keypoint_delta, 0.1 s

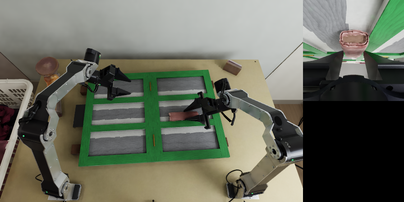R 163 740 306, -81 58 -5, 7 2 -100, 38. L -98 677 412, 82 57 4, -5 0 100, 61. Camera 810, 1 89 45, 100 -1 0

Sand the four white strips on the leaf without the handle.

R516502500503501460497499537 L500500500500500505500500496
